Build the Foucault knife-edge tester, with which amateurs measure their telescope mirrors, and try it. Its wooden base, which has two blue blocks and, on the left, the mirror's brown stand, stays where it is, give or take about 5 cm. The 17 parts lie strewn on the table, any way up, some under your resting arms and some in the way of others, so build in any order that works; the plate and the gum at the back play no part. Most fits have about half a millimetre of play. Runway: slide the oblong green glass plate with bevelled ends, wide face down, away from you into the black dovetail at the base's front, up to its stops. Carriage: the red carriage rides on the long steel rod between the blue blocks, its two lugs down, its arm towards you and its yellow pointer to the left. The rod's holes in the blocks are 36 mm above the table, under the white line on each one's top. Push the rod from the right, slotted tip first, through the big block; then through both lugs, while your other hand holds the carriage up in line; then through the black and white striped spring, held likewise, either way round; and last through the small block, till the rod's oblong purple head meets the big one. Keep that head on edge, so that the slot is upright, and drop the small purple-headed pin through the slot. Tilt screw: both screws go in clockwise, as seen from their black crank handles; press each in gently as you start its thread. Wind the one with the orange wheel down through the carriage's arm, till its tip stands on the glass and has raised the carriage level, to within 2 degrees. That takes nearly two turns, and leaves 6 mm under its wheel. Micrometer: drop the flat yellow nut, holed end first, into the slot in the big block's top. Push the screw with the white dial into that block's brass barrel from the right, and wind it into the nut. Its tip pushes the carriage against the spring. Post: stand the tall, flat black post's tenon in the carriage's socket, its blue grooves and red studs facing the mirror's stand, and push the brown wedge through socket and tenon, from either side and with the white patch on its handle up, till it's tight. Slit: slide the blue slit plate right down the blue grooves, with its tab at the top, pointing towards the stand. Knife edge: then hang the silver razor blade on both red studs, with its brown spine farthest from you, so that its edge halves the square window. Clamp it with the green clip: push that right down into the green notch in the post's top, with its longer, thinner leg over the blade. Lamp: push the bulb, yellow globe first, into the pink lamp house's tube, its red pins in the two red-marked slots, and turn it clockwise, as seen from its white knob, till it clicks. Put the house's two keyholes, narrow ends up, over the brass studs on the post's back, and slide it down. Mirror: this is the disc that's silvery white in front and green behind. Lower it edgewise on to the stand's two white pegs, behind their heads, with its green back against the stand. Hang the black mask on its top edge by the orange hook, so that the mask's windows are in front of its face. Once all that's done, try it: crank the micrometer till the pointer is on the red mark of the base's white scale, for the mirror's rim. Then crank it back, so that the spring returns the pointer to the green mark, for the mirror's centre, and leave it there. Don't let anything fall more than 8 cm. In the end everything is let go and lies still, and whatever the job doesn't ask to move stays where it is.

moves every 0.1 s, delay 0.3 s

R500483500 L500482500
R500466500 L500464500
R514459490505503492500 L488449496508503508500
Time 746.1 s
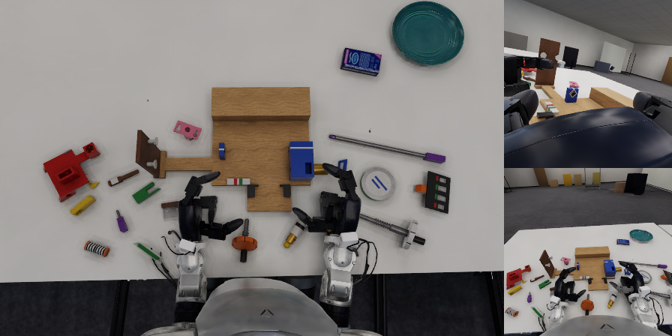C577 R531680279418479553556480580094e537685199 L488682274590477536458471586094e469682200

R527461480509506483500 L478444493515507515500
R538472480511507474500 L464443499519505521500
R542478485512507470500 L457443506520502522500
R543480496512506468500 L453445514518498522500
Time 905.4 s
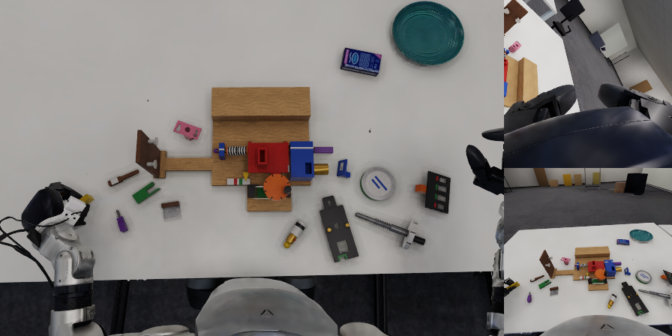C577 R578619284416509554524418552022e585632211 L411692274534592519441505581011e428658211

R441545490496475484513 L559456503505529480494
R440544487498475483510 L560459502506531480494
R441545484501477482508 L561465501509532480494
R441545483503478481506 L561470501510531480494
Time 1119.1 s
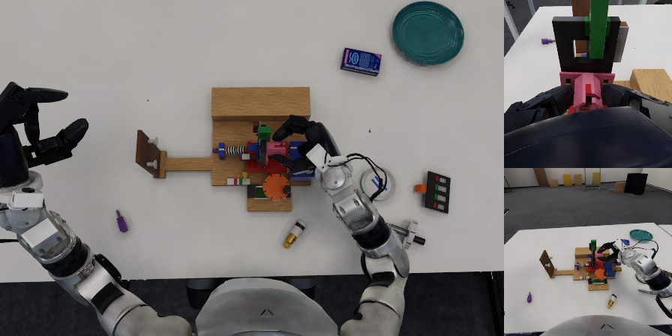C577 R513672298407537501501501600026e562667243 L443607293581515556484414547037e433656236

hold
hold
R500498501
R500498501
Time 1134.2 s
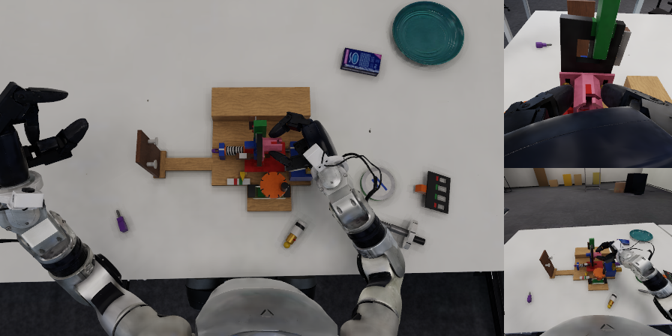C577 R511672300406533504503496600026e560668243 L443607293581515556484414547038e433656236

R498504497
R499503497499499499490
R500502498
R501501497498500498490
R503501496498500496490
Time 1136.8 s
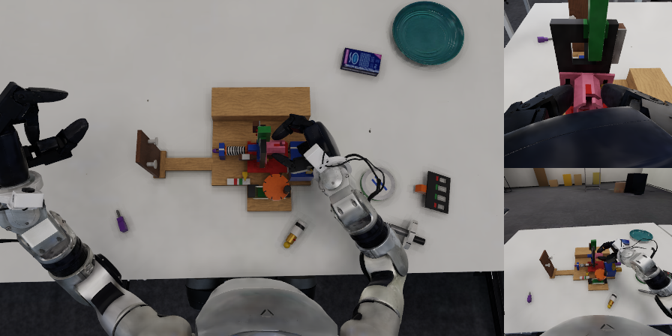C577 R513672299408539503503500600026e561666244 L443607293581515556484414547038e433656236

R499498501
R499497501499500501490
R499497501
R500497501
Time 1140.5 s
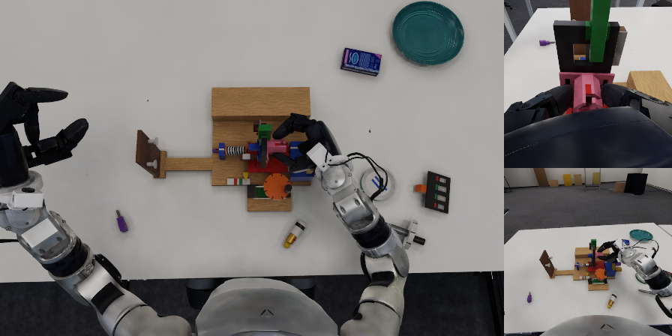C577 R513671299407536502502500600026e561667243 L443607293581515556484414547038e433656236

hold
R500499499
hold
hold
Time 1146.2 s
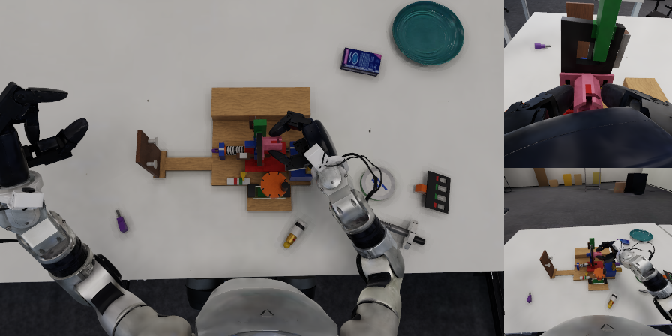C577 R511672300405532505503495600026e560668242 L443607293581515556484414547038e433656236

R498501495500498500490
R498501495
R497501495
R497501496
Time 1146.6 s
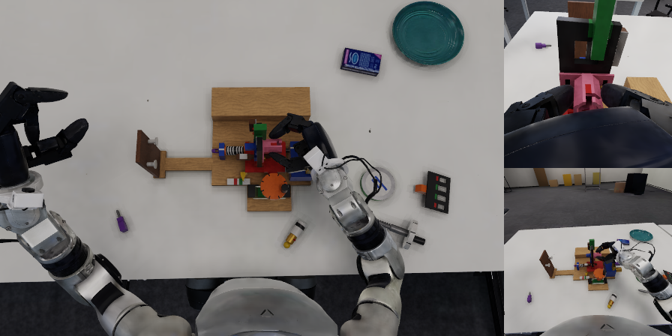C577 R511672299405532505503495600026e560669242 L443607293581515556484414547038e433656236

R497501497
R497501497
R497501497
R498501498
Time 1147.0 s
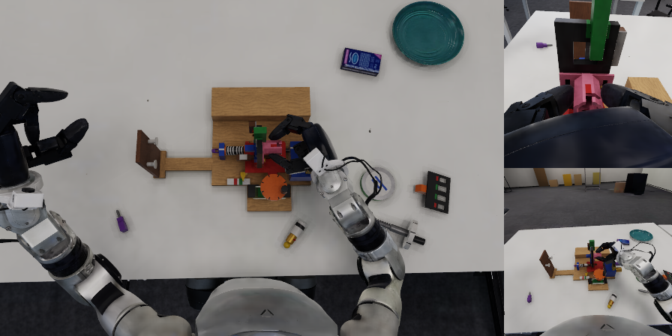C577 R511672299406532505503495600026e560669242 L443607293581515556484414547038e433656236

R498501498
R498501498
R498501498
R498501498
R498502498
R498502498
R498503498
R499503497
R498503497
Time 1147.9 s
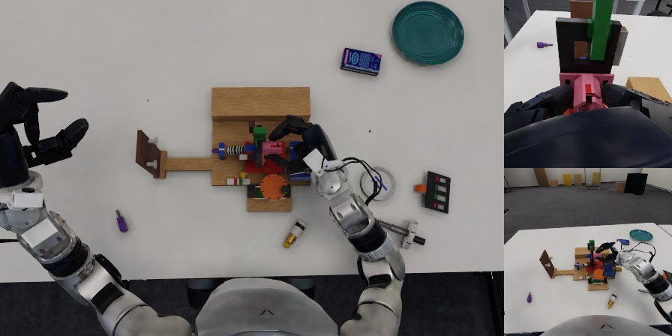C577 R511672298406533504503495600026e560669241 L443607293581515556484414547038e433656236

R498503497
R498503498
R499503497
R499504497
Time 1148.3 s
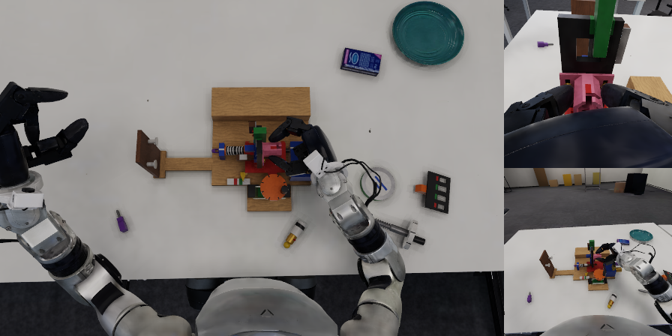C577 R511673298405532504503494600026e561670241 L443607293581515556484414547038e433656236

R498504497
R498505498
R499506498
R499507499
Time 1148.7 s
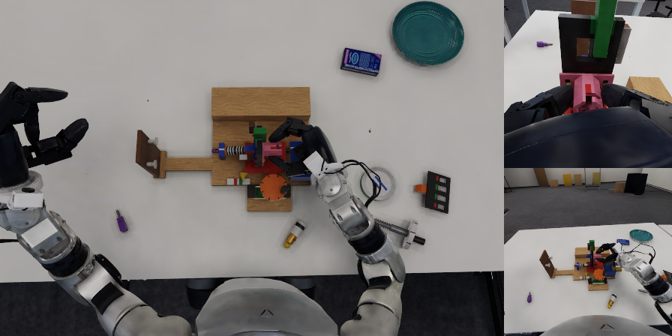C577 R511673298405532505503493600026e561670240 L443607293581515556484414547038e433656236

R499508499
R499508499
R499506499
R499505499
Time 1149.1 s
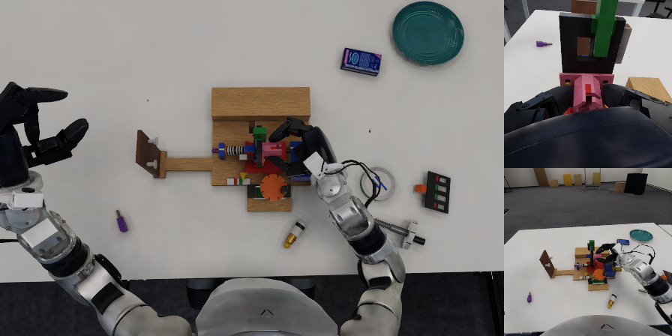C577 R511673298405532505503493600026e561670240 L443607293581515556484414547038e433656236

R499505499
R499504499
R499504499
R499504499
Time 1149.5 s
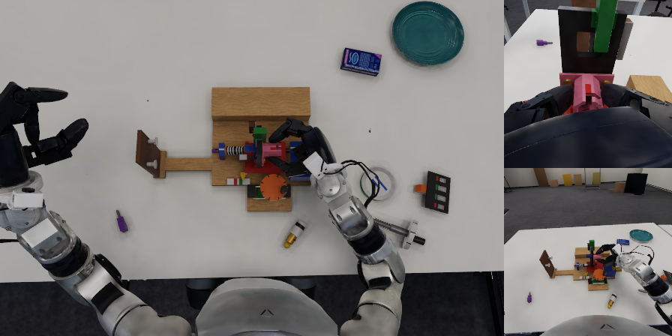C577 R511674298405532505503493600026e561670240 L443607293581515556484414547038e433656236

R499504499
R499504499
R499504499
R499504499499499499521
R499504499499499499521
R499504499498499499514
R502503501499501499510
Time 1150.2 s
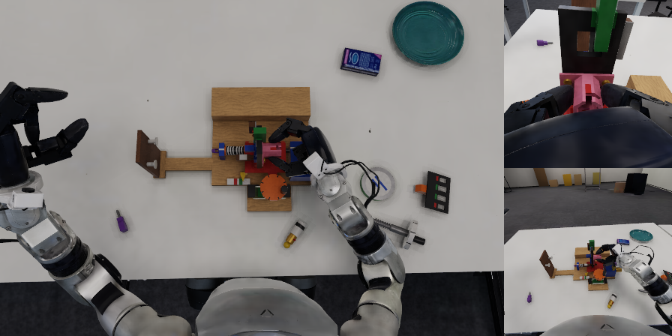C577 R511674298405532505503493600026e561670240 L443607293581515556484414547038e433656236

R503503502499502499507
R503502502499502499506
R502502502499502499506
R502501501500501499505
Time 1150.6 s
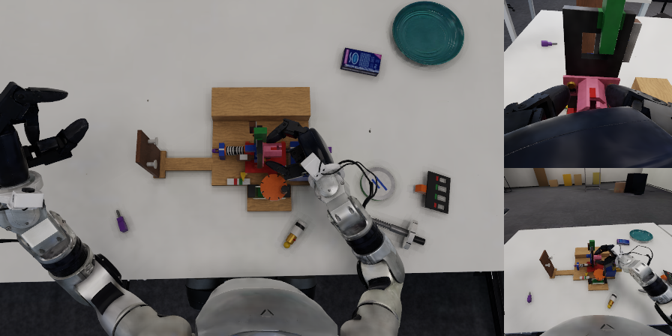C577 R510675297405531502500494600035e560671240 L443607293581515556484414547038e433656236

R501499501501500500505
R501498501501500500505
R501498501501500500505
R500499501501500500505
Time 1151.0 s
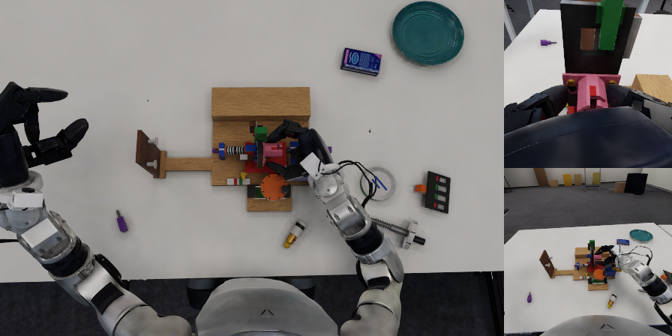C577 R510676297405532502501496600035e560671240 L443607293581515556484414547038e433656236

R500499501501500500505
R500499501501500500505
R511495500 L520503497503505510489
R522491500 L539505495506510520489
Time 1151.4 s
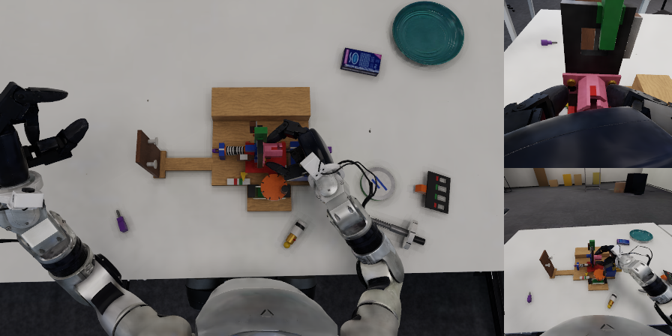C577 R510676297405532502500496600036e561670240 L443607293581515556484414547038e434656236

R534477507506504503500 L556519497506515527494
R538467513510506507500 L562531501504516527500
R545455517517509509500 L563540500504518525500
R550448518521511509500 L562544497504518524500
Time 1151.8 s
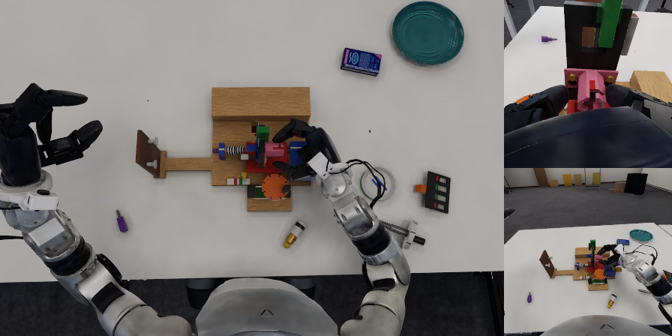C577 R515674297406534503501494600036e563669239 L451609292582524551499410544034e434656237

R555445514523512507500 L560545493504519522500
R557444510524512506500 L558546489504520520500
R558444502525512504500 L556547485504521518500
R559444496525512503500 L554548481504522517500
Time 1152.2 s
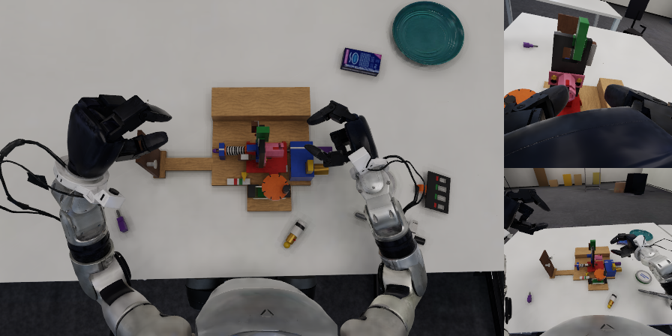C577 R531660303405525518512475596036e569666236 L472622291581546535534413535032e437659239

R559444488526512500500 L552549477503523516500
R558444483526512498500 L549549474503523516500
R555445475526512496500 L545551471503523515500
R553446470526513494500 L543551469503524515500
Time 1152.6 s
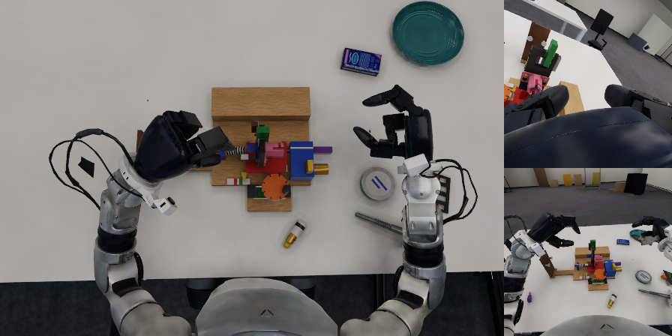C577 R550641303408514537525449582036e575663232 L492638285576563518560422519032e442663240

R546453468523512493500 L539552465503525515500
R540459469521511492500 L536554463502525516500
R525475480512507495500 L531555462503525516500
R513489490505504498500 L527556462503525517500
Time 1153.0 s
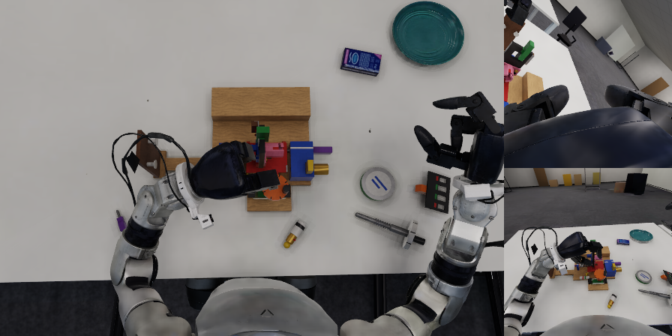C577 R568623295415506552531425559036e579660227 L508656274565576500576435496032e447667242

R505497497 L520555466503523518500
R504499499 L514554470503520518500
R503499499 L509546481502514516500
R503499499 L505539490502508513500
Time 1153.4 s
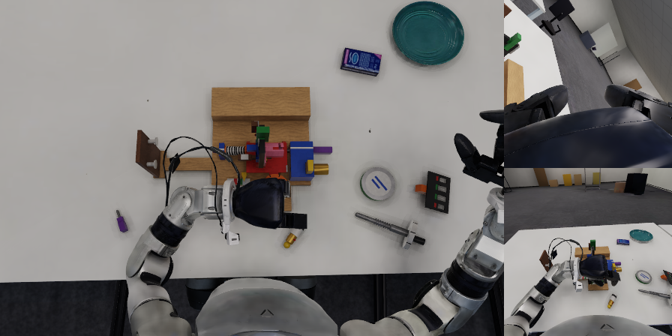C577 R576614289419503559530416545036e580659224 L517674262548587488582450473032e453669243

R503500499 L504529496501504508500
L505523498500502504500
L505512498
L504504498
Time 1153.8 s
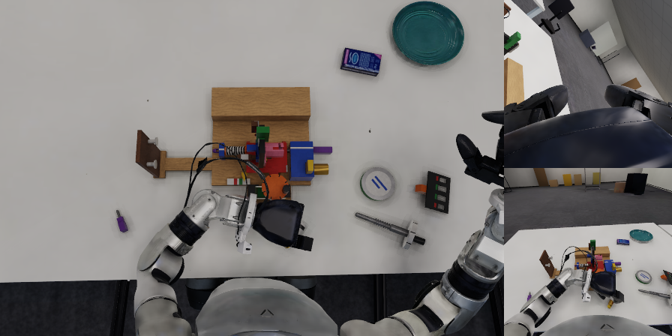C577 R576614288420503560530416545036e581658224 L519693255524596485584471455032e458671244

L504498498
L504497498
L504497498
L504497498
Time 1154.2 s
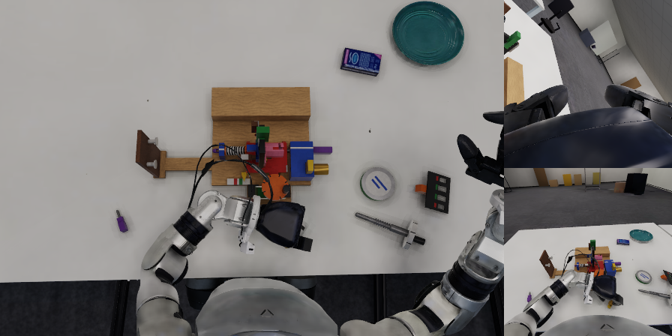C577 R577614288420504560530416545036e581658224 L520698255520597485585475454032e460671244

L503497499
L502498499
L501498500
hold
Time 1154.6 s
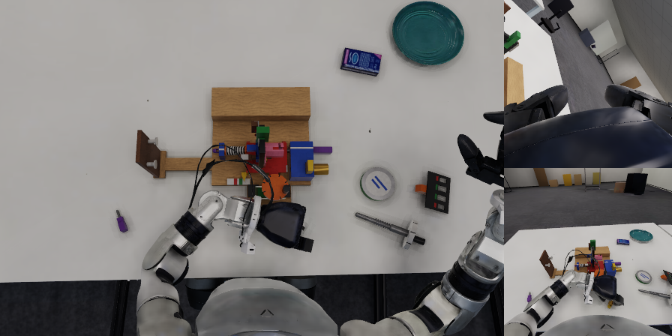C577 R577614288420504560530416545036e581658224 L520698255521597485585474454032e460671244

hold
hold
hold
hold
L501503499500502500500
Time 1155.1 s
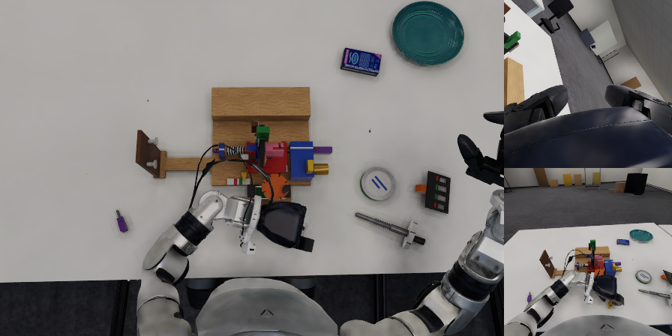C577 R577614288420503560530416545036e581658224 L521697255522596484585473454032e460671244

L502505499500504500500
L501509499501505502500
L500511500501506503500
L500511500501504502500
L499511500
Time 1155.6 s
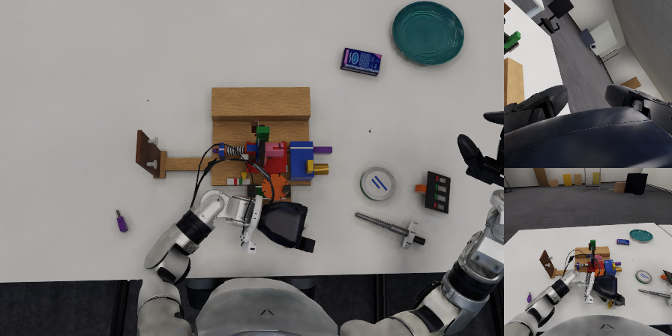C577 R577614288420503560530416545036e581658224 L521697254523596483583471452032e461671244

L499511500
L500510499
L499508499
L499505500
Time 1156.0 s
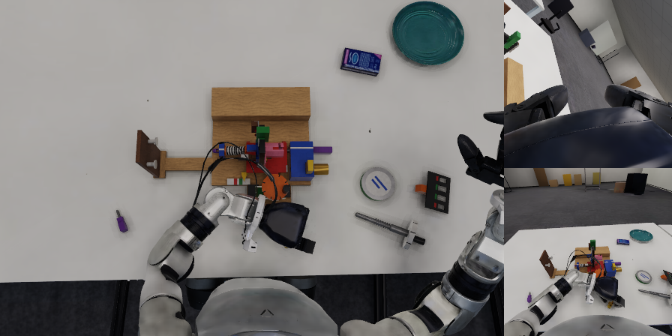C577 R577614288420503560530416545036e581658224 L522700254522596482581472449032e463670246

L498504500
L498503500
L498503500
L498503500
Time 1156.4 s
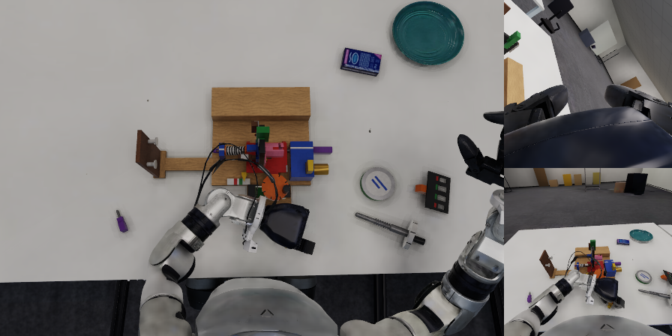C577 R577614288420503560530416545036e581658224 L522702254522596482581472449032e463670246

L499503500
L500500500500500500500
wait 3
L500500500500500500477
L500500500500500500477
L500500500500500500485
L500500500500500500492
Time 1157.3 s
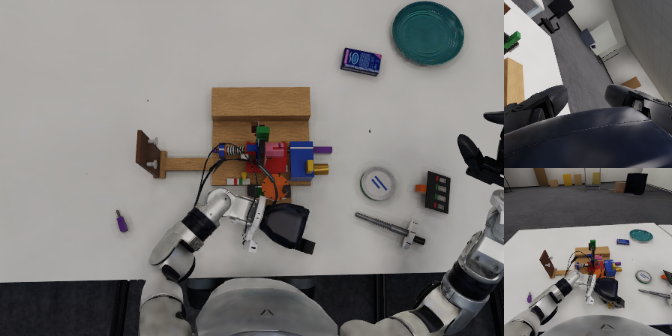C577 R577614288420503560530416545036e581658224 L522702254522596482581472449028e463670246

L500500500500500500492
L500500500500500500492
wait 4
L500489500
L500478500
L506464499493494491490
L511456500488488483490
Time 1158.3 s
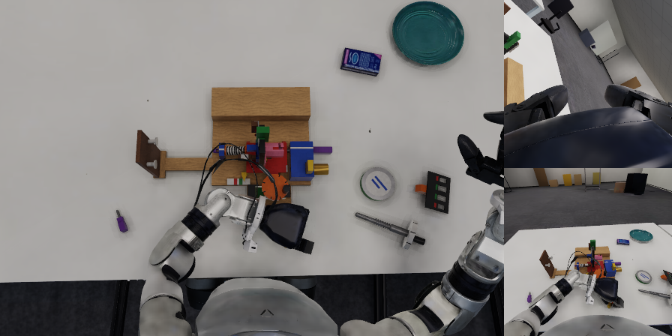C577 R577614288420503560530416545036e581658224 L522702254522596482581472449019e463670246

L511453503482483477490
L508453506480481475490
R481515504495492497500 L503454508478481475490
R463530508490484494500 L498454510477481476490
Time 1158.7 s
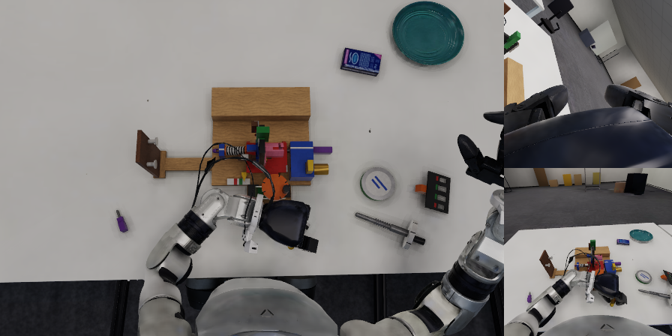C577 R577614288420503560530416545036e581658224 L524691253532591475582460459019e461672243

R447542507487477491500 L492456512476483477490
R441547504486474490500 L488457513475484477490
R439548497486472490500 L484461513473485478490
R439547491486471491500 L480463512472486478490
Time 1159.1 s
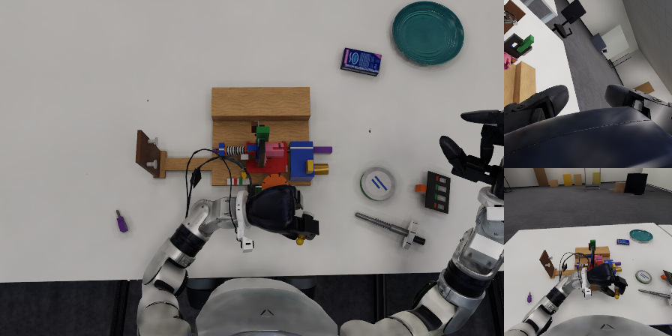C577 R570620290415511551522418554036e580660224 L525677256563569464573431494019e459676237

R440546483487470491500 L477467511471488479490
R441544478488469492500 L474470510471490479490
R444541472489469493500 L475475507472493481490
R448538468490469493500 L476479504474495483490
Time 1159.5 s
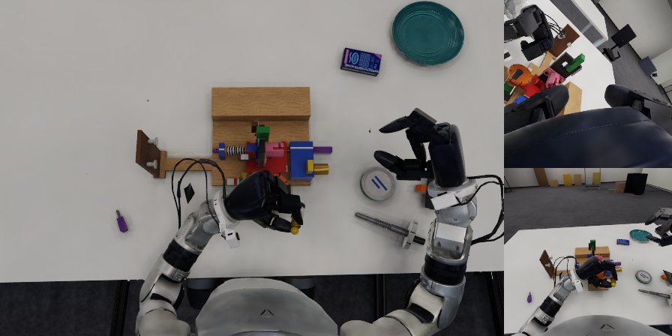C577 R549637289405526517493429570036e578663225 L519664261584536460550420533019e456679229

R457530469493474494500 L485487501484498489490
R464524472494478496500 L494493499494500495490
R471517478497487497500 L500497498
R474513483499492499500 L501498497
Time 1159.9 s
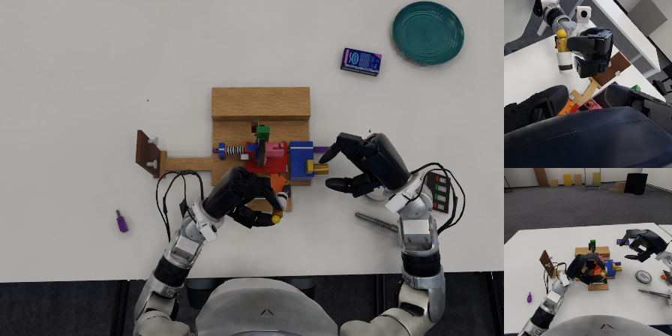C577 R531651280408534479462440571036e575667226 L511656265593504462529429564019e454680222

R483506491500497499500 L501498497
R491502496 L501498497
R496501498
R498500499
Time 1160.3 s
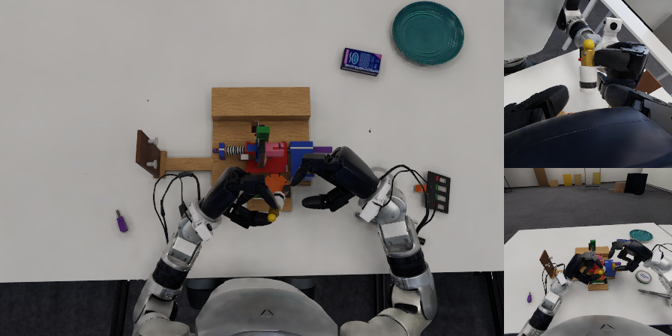C577 R521657274414535464450445567036e573669226 L510655265593500463527430566019e454680221

R498500499501499500496
R498500499
R498500499
hold
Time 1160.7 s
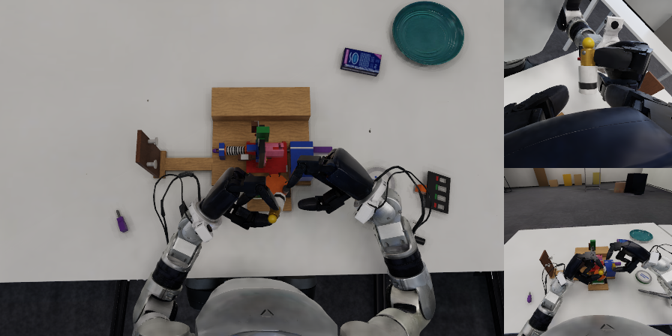C577 R520657273414535463449445567036e572670226 L510655264593500462527430566019e453680221

hold
hold
hold
hold
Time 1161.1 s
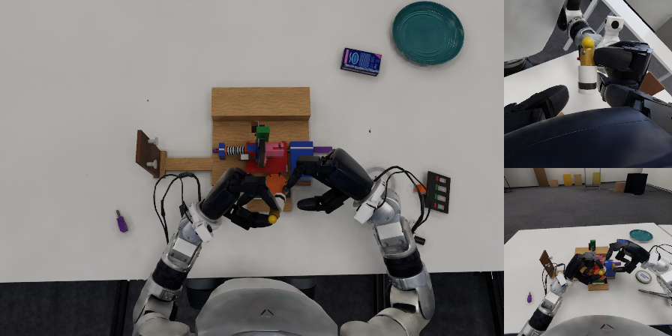C577 R519657273414535463449445566036e572670226 L510655264592500462527430566019e453680221

R497500499499499500500
R495501498497497499500
R495501499497497499500
R494502499497497499500
R494503499496497499500
R495503499497498499500
R495502499497498499500
R494502498497498499500
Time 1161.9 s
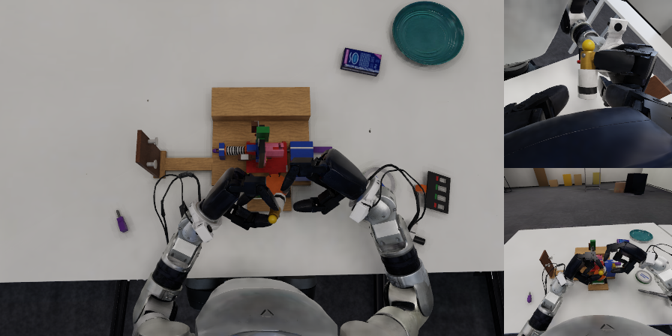C577 R517658272416536459445447565036e572670227 L510655264592500462527430566019e453680221

R495501499498498499500
R495502498
R494502497
R495502498
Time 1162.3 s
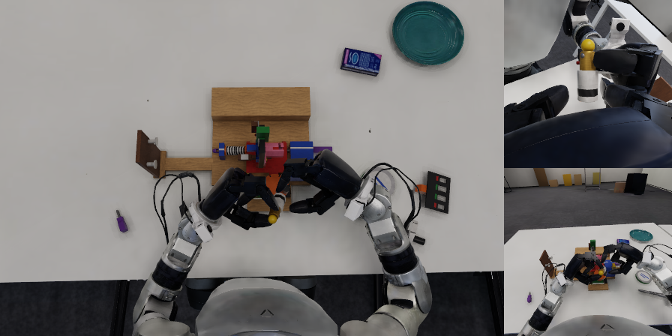C577 R516659272418535455443450565036e571670228 L510655264592500462527430566019e453680221

R495502497
R495504497
R495503497
R497502499
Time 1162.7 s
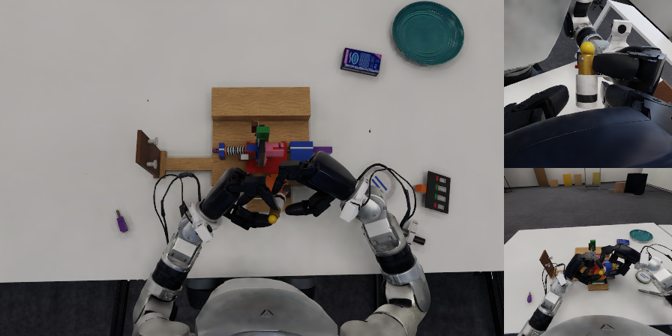C577 R514659271419535454442450565036e571670229 L510655264592500462527430566019e453680221

hold
hold
hold
R500501500499501500473
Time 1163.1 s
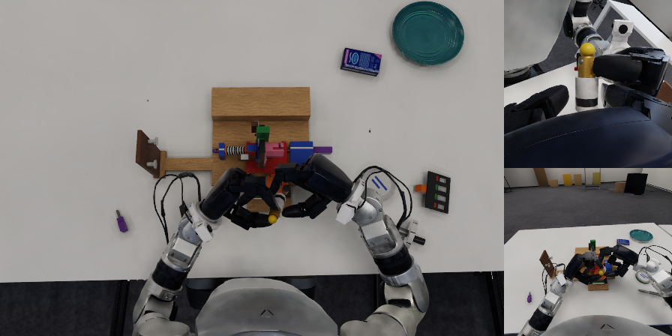C577 R512660270419535454442450565036e570671228 L510655264592500462527430566019e453680221

R500501500499501500473
R500501500499500500481
R500500500500500500490
R500500500500500500490
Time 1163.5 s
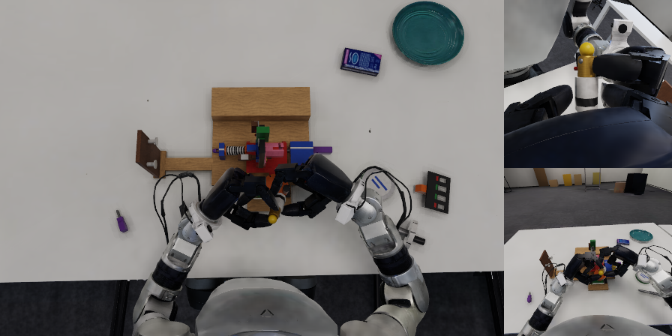C577 R512660270418535454442451565026e570671228 L510655264593500462527430566019e453680221

R500500500500500501490
hold
hold
hold
hold
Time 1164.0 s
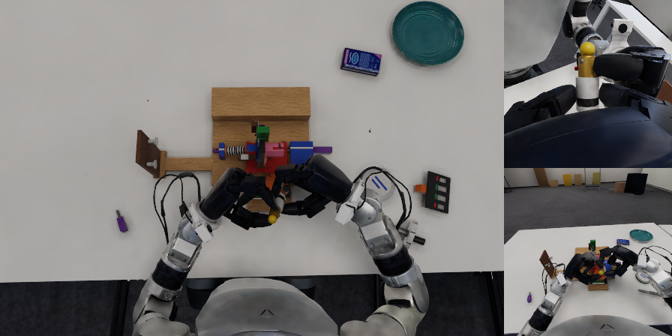C577 R512660270418535454442451565022e570671228 L510655264593500462527430566019e453680221

L500500501500500500521
L500500500500500500521
L500500500500500500514
L500500501500500500509
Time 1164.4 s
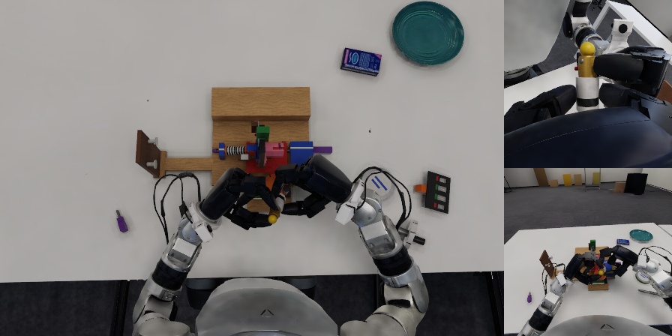C577 R512660270418535454443451565022e570671228 L510655264593500462527430566019e453680221

L500500501500500500507
L500500500500500500506
L500500500500500500505
L500500500500500500505
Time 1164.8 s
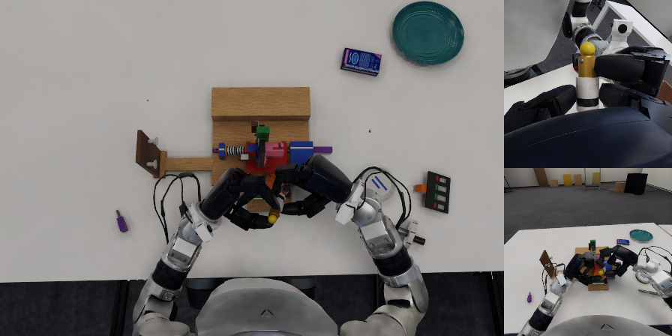C577 R512660270418534454443450565022e570671228 L510655264592500462527430566027e453680221

L500500500500500500505
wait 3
L489500505
L478500509
L466492521501495502500
L460484530504490504500
L454474539506483507500
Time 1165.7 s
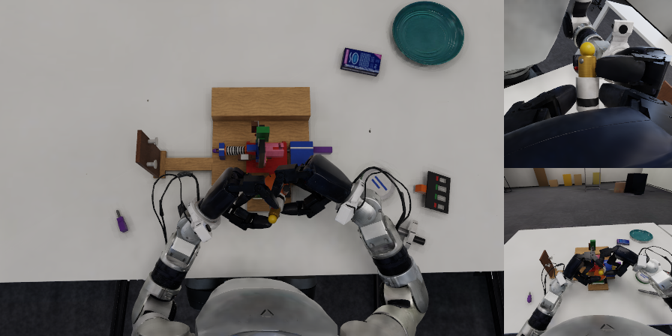C577 R512660270418534454443451565022e570671228 L508656265592501462528430566029e452679222

L450468544507478508500
R502501518505513500490 L446462543507475508500
R504502536509525502490 L444459541507474507500
R509505547513534501490 L441456535507473505500
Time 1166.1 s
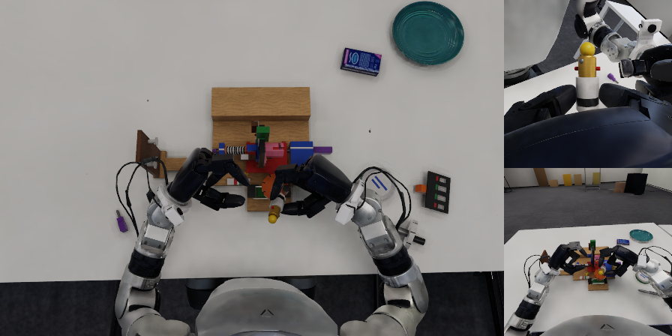C577 R512660270418534454443450565022e570671228 L495650276596511474526428565029e445674226

R513507548514536500490 L440454530508473504500
R517508544515536498490 L439451522508473502500
R520509540516536497490 L438448517509473501500
R522511533517535495490 L437447508510473499500
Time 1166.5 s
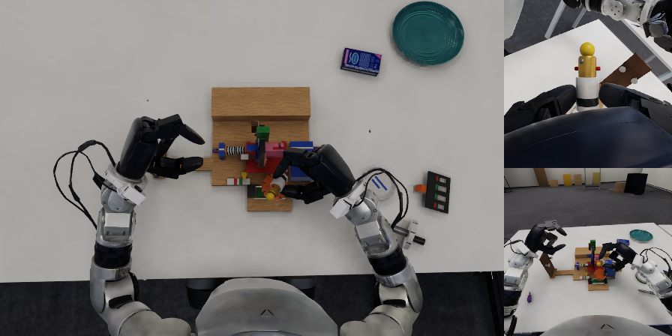C577 R514661281408536483464442573022e568673228 L477637289597523504515424564029e438665231

R522512529518535493490 L437446502511473497500
R523512522519533491490 L444452494510477496500
R523513517519533489490 L451457489510481496500
R520513509520531486490 L469472491507488496500
